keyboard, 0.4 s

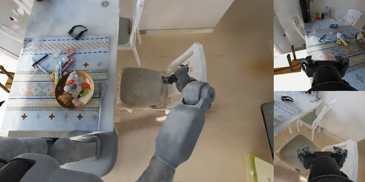R 151 665 289, -12 75 65, 85 -26 45, 102. L -905 727 154, 22 59 78, 96 1 -28, 102. Camera 860, -5 97 25, 100 5 0

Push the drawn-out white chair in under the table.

R> d55 r6 s7 i2 e11 j4
